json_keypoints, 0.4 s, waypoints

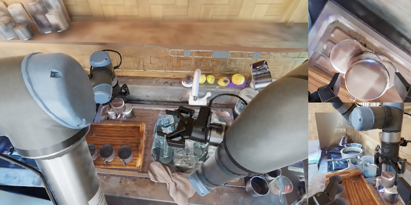R 393 39 286, 26 96 -15, 97 -26 0, 87. L 586 284 105, 4 1 -100, 57 -82 2, 79. Camera 70 1 870, 57 10 -82, 11 -99 -5
{"right": {"points": [361.9, -76.0, 304.5, 340.9, 52.4, 286.3, 444.3, 24.8, 286.5]}, "left": {"points": [580.7, 282.7, 225.1, 614.3, 243.0, 106.1, 557.8, 324.4, 104.2]}}

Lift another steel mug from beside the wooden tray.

{"right": {"points": [366.4, -63.1, 293.0, 344.8, 65.2, 274.0, 448.7, 37.4, 272.5]}, "left": {"points": [579.7, 281.0, 208.5, 613.1, 241.3, 89.6, 556.9, 322.3, 87.6]}}
